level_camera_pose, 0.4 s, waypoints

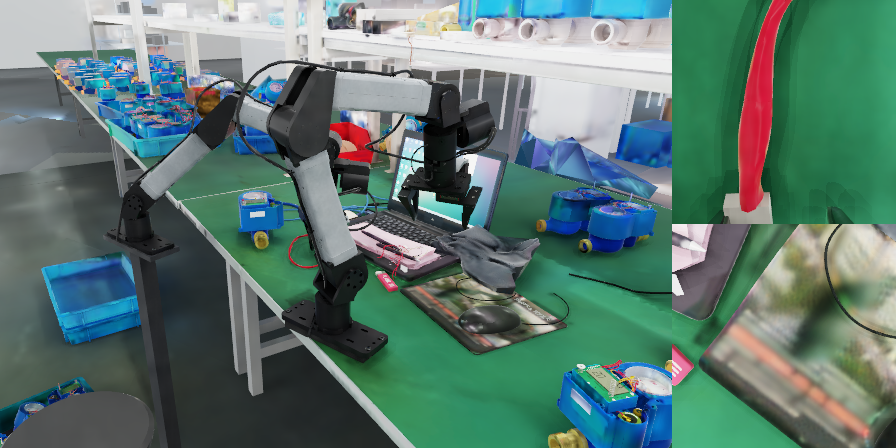R 200 371 956, 12 96 27, 90 1 -43, 97. L -41 524 1172, -10 99 1, -93 -9 -35, 28. Camera 544, 0 37 93, 100 0 0
R550593489512596527590501457097 L490631543490599501407491465028

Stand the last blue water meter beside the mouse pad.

R538590498509595529594501465098 L488604549499600497408498462029
